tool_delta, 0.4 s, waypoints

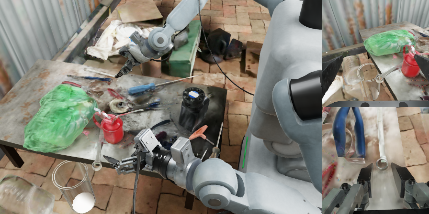R -199 840 1009, -66 74 11, 27 10 96, 29. L -120 613 445, -81 26 53, 56 4 83, 101. Camera 859, 0 72 69, 100 0 0

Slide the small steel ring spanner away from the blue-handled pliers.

R500500502500500499471
